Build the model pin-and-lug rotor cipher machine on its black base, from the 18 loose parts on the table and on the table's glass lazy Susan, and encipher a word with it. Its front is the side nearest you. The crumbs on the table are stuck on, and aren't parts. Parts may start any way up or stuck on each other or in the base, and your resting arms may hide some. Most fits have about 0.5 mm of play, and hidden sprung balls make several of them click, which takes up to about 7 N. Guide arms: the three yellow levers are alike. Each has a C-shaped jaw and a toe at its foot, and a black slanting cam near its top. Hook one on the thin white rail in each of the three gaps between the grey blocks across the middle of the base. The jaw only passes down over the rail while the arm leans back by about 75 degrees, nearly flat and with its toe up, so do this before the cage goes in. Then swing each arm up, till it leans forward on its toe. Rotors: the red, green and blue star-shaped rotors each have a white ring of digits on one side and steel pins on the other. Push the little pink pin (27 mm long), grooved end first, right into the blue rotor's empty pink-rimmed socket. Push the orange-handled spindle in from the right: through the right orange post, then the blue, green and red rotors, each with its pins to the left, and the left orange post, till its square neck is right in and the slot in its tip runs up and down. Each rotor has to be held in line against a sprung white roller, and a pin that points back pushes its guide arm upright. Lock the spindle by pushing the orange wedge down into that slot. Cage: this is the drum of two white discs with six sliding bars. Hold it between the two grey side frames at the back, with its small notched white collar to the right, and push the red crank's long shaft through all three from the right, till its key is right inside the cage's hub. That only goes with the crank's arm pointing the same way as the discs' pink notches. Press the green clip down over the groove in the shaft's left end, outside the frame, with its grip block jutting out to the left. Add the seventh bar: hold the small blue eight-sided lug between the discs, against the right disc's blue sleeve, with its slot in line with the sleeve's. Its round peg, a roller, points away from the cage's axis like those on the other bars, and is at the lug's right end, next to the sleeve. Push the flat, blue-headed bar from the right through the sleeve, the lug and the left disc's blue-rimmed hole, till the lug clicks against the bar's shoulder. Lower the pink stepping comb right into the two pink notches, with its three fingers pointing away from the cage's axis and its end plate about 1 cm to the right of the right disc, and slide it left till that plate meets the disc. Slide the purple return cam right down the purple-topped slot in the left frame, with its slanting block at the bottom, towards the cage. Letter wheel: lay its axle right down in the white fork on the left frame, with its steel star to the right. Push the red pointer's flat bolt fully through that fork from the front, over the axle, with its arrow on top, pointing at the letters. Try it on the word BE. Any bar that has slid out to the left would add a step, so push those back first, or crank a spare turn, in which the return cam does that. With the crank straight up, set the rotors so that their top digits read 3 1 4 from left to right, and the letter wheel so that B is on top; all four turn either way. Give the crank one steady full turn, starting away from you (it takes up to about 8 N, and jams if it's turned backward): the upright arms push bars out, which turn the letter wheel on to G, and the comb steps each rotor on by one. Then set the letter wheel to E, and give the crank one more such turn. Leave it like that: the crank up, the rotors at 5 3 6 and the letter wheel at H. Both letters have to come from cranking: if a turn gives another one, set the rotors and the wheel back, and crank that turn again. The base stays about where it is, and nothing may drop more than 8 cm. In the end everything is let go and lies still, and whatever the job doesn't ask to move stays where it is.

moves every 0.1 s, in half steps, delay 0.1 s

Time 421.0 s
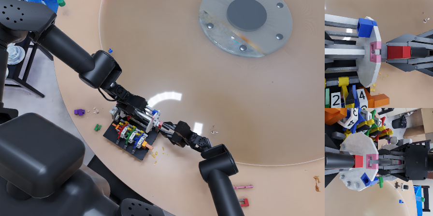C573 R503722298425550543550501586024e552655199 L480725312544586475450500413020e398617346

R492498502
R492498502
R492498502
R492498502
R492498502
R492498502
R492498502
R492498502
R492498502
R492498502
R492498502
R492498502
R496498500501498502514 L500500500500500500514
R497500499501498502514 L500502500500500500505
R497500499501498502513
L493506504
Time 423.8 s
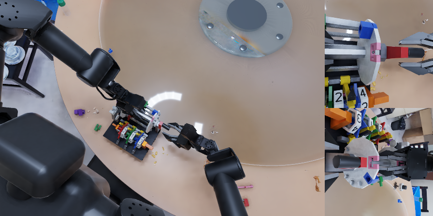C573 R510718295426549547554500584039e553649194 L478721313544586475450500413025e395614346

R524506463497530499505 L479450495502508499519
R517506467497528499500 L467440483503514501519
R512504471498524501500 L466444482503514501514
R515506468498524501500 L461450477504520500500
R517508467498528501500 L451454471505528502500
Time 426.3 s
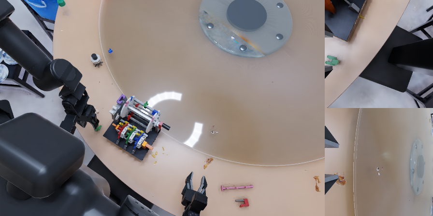C573 R542729245529551581594501466043e549632177 L423720297497596471401502516044e379601342

R523512457500528500500 L482562514504526503500
R517516459498524501500 L483558511505524504500
R516516462498522501500 L489558513504518503500
R523514461498524501500 L495564516501516502500
R521516458498526501500 L494570519502516504500
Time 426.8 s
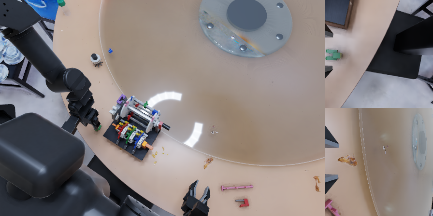C573 R549732235548551571582501443043e548637176 L420737302490596476407500536044e390609345

R526516450498530501500 L497540511501510502500
R528520445498536501500 L499512498
R530522441497538499500
R528522445500538500500
R529520447500538500500
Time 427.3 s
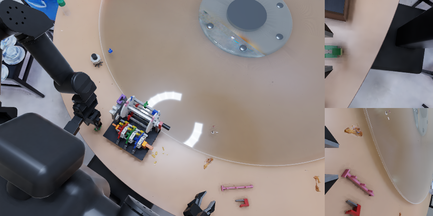C573 R558737221569551551559501419043e545644175 L420741302489596476408499539044e394614346

R527520448498538501500
R529518451498538501500e485522488
R528518454500538500500e482520487
R528516454500540500500
R527516457500540500500
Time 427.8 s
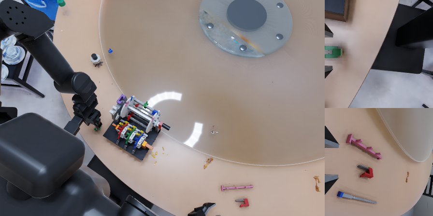C573 R564741209581552526531500405043e542650173 L420740302489596476408499539044e394614346

R525514467500538500500
R522514473500532500500
R517508485502522499500
R514506488500516500500
R514506488500512500500e490504489
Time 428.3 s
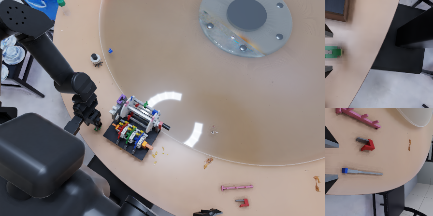C573 R570744202585552505506499400043e541654173 L420740302489596476408499539044e394614346

R512506492502510499500e488502486
R505506488500508500500
R506506490498506501500
R507504492498506501500
R508504494500506500500
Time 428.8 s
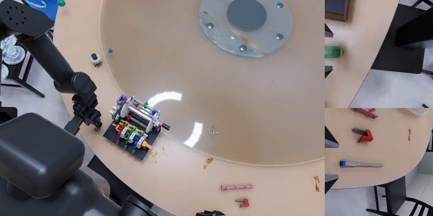C573 R572745200585552498498499400043e539654172 L420740302489596476408499539044e394614346

R509504495502506499500
R505502497
Re493500490
Re493500490
hold
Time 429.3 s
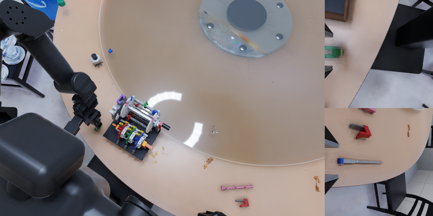C573 R573745199586551497496500400043e539655171 L420740302489596476408499539044e394614346

hold
hold
hold
hold
hold
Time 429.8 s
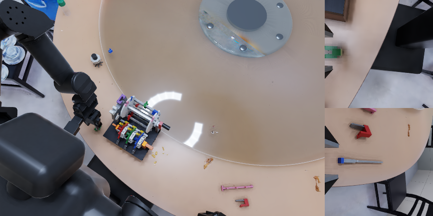C573 R573746199586552497496500400043e538654171 L420740302489596476408499539044e394614346

hold
L498520496500500500496
L496536493
L494540492
L495530494
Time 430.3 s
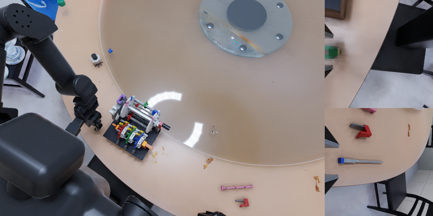C573 R573746199586552497496500400043e538654171 L419746301489596476408500539041e396618346

L495524496
L498520496
L498516496
L499514498
L499512498
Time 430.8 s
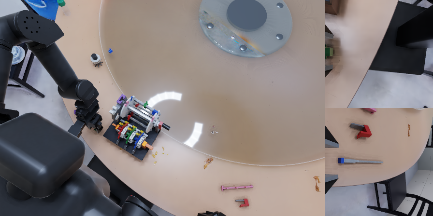C573 R573746199586552497496500400043e538654171 L419750300489596476408500539041e397623346

L499512498
L499512498
L498512501
L498506501500500500460
L501502502500500500460
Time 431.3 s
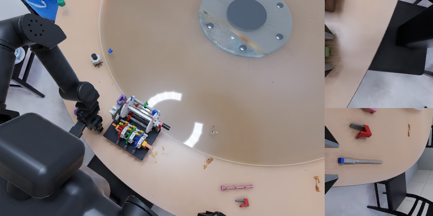C573 R573746199586552497496500400043e538654171 L419753299489596476408500539028e398625346

L501502502500500500472
L499502503500500500488
L498500501500500500488
L498500501500500500488
L498502501
L498500501
L498500501
L498500501
L498492501
L498484501
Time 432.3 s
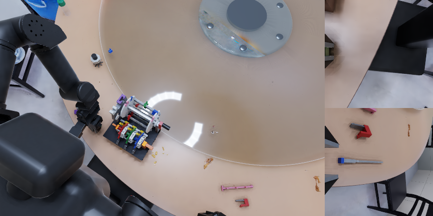C573 R573746199586552497496500400043e538654171 L418752299489596475408500539014e397623346

L501460502
L501442502
L501460502
L501484502
hold
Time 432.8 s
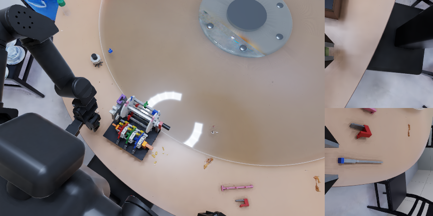C573 R573746199586552497496500400043e538654171 L419744299490596476408500539014e394618346

hold
hold
hold
L505484504488490495490
L511470508476482492490
L516470523473478491490
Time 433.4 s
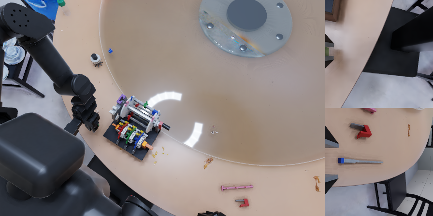C573 R573746199586552497496500400043e538654171 L420740299495593463405507532014e389617346

L518470522472478490490
L517470525472476490490
L518470527472476490490
L521470527472476490490
L522470525472476490490
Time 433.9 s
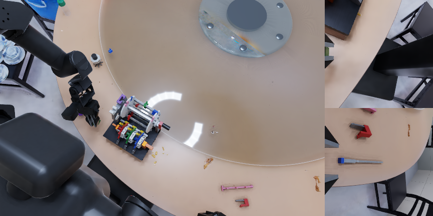C573 R573746199586552497496500400043e538654171 L424732303511581442403520511014e379618346

L523470527472478490490
L523468527471478488490
L526470529471478488490
L525470527470478491490
L524472528470478491490
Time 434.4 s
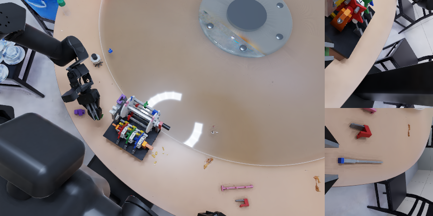C573 R573746199586552497496500400043e538654171 L430723309531560426406529485014e375625346

L522472529470478491490
L522476529471478492490
L523476527471478492490
L521478523470480491490
L519480524470480491490
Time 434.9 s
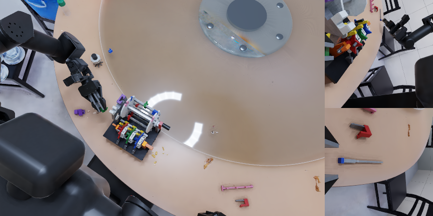C573 R573746199586552497496500400043e538654171 L438713317553532422416530455014e376637345

L518482522471480492490e493552490
L516484521469480493490e485548488
L517482520469478492490
L518486518470480491490
L516488514469482492490
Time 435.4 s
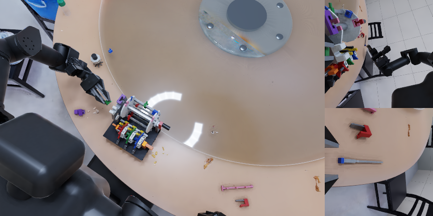C573 R573746199586552497496500400043e538654171 L443707324568509427428523435014e375648343

L515490512469480492490e465544480
L516490510468480490490e453544475
L519484519469476487490
L518490513468478490490
L513496511468478490490
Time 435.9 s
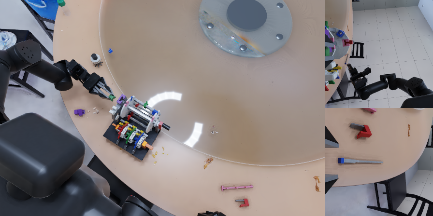C573 R573746199586552497496500400043e538654171 L448704328580484442443508418014e370657338

L507508505480486492490e476542472
L504516500492496497490e480536474
L504516507497496499490
L504514503
L503514501497498499490
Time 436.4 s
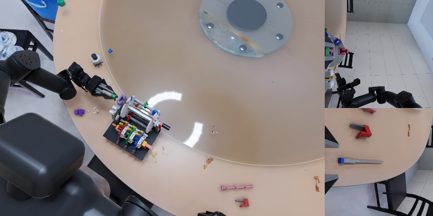C573 R573746199586552497496500400043e538654171 L449708329583476450449501414014e367665333

L503512501
L503512501e493520483
L503510501497500499490e489520483
L500506504
hold
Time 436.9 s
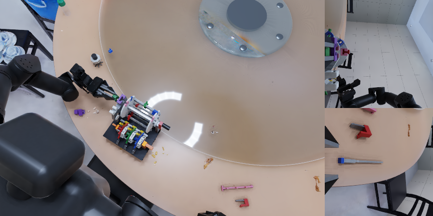C573 R573746199586552497496500400043e538654171 L449710329583474451449500414014e367668331

hold
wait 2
L504504498
L507506496
L509506495500498500490
L507508496
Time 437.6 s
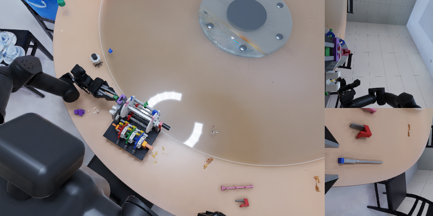C573 R573746199586552497496500400043e538654171 L451711329584474451450500414014e367669330

L503506496
Le494508492
Le492506493
hold
hold
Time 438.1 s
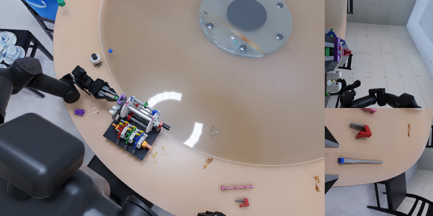C573 R573746199586552497496500400043e538654171 L451711328583474451450500414014e367670329

L501504502
L501506502
L502508499
L499508498
L499508498
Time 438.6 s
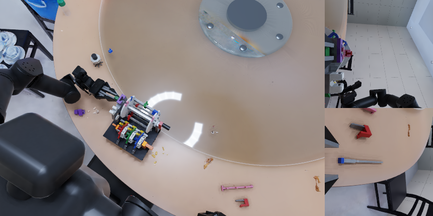C573 R573746199586552497496500400043e538654171 L451713329584475452450500413014e367671329

L499508498
L502508499e495516487
L502508499e494516485
L498508501
L500508500
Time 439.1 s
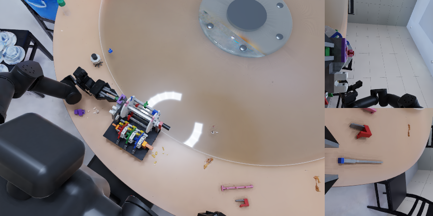C573 R573746199586552497496500400043e538654171 L451715329584475452450500413014e367674327

L500508500
L500510500
L500510500
L500506500
L499504498
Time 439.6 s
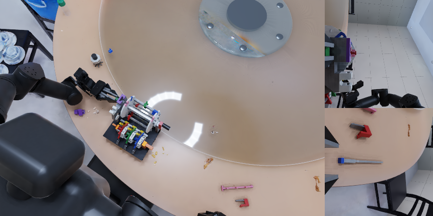C573 R573746199586552497496500400043e538654171 L451716329584475452450500413014e368675326

L497504499
L496506497
L496508497498500501490e490508489
L495510496e488506490
L494510497497500504490
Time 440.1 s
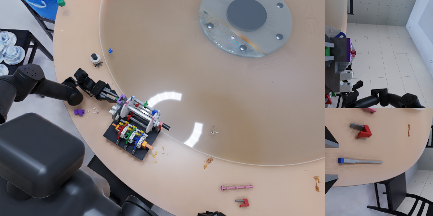C573 R573746199586552497496500400043e538654171 L451716329584473452450500413014e368676325

L494510497
L494510497
L494510497
L494510497
L494510497
L494510497
L494510497
L494510497
L494510497
L494510497
L494510497
L494510497
L494510497
L496506497499500503514
L497504499500500500514
L497502499500502500512
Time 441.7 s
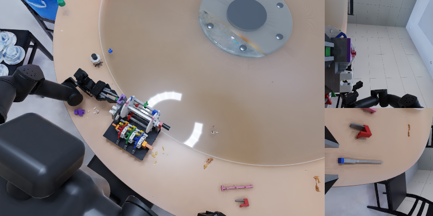C573 R573746199586552497496500400043e538654171 L450717328584474452450499413024e367677324

hold
hold
hold
hold
hold
hold
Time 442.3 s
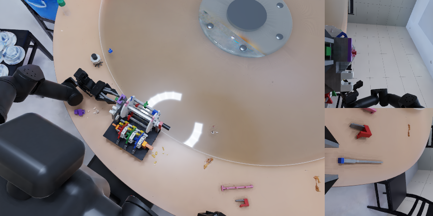C573 R573746199586552497496500400043e538655171 L451717329583474452450500413027e367677324

hold
R525516501499502498495 L488504506
R552532500498502496495 L475510513
R543520505 L481510515
R529512503 L481508515
R528516501 L473508516
R527512500 L469512532499486512518
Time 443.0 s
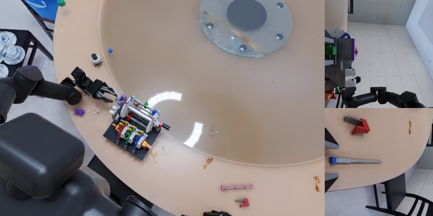C573 R582752199586551496495499400039e537657172 L445719331583473451449500414027e365676324

R522508502 L472512542498476522518
R512504501500500500461e491502491 L469510545495472525512
R505500502500500500461e493500490 L476508544495472525500
R500500496500500500473 L476508549496474527500
R499500498500500500489 L476506553496472527500
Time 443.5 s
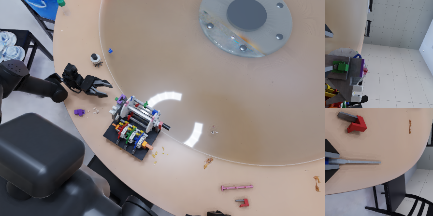C573 R585752199586550496496500400011e537658171 L438722345597494477476487404044e353666326

R500500500500500500489 L476504558497472524500
R500500500500500500489 L478504557497472524500
L480502562497472524500
L479502563495472525500
L479502565495472525500
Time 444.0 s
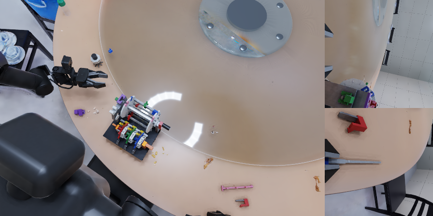C573 R585752199586550496496500400011e536658171 L433724359599515500502481402044e344654327

L480500566497472524500
L483500567499472523500
L483500567498472526500
L485502566497472524500
L488498569499472523500
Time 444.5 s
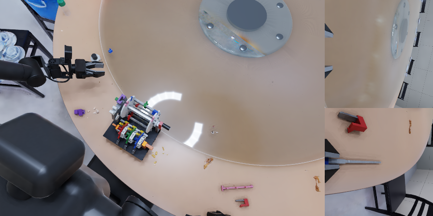C573 R585752199586550496496500400011e536658171 L427727375589538523532482407044e338645325

L489502566497472524500
L489498566497470524500
Re491500491 L491500561499470523500
Re491500491 L495502556499474523500
L500500534498486514500
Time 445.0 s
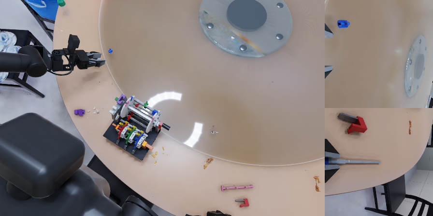C573 R585752199586550496496500400012e536658170 L423730391569559543559489420044e337640326

L504498529499486512500
L497508533498480517500
L505502531498484514500
L505500527500488509500
L500504522499490507500
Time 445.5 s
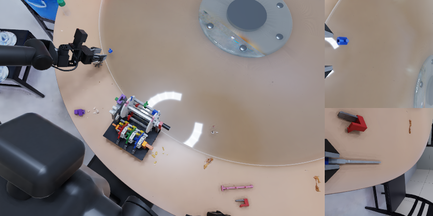C573 R585752199586550496496499400012e536658170 L424730398556567550569496428044e340639329

L500506518499492507500
L500502518501492506500
L501502515500494504500
L500502513500494504500
L500502513500494504500
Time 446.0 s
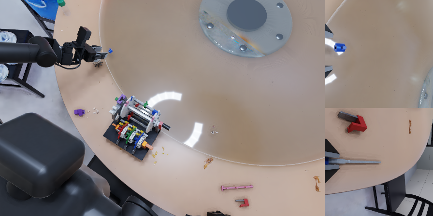C573 R585752199586550496496500400012e535658170 L423732401549570552574499433044e343640331

L500504513500494504500
L498502510
L500500504
hold
hold
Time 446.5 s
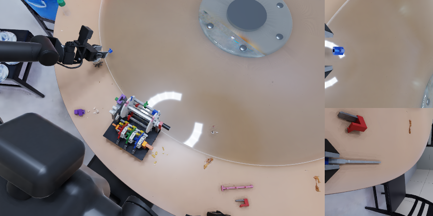C573 R585752199586550496496500400012e536657170 L423732403546571553575500434044e345640332

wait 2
R500492500
R500484500
R502460499
R502440499
R502460499
R499488498
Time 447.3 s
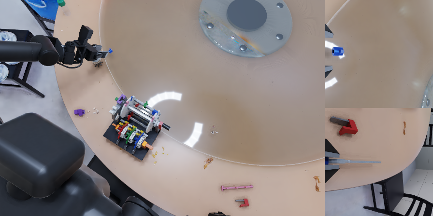C573 R585744199586550496496500400012e540650171 L423732403546571554575500434044e346641333

R498500496
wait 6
R497484511501486506490 L510522515
R490468523504472512490 L523542531499498503500
R486464530503466514490 L525546526
R482472530503464514490 L519534519
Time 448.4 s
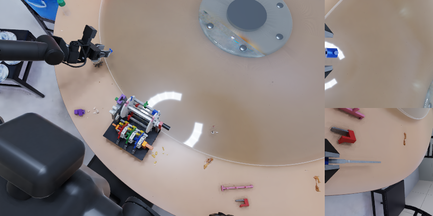C573 R583738204581557514515503401012e546639174 L427739408545571554576501435044e351643335

R483472532503464514490 L509524513
R481472532503464514490 L509518509
R480470540504464516490 L504510503499502498460
R480472540503464514490 L502504499499502498460
R478474545503462514490 L497502499500500500469
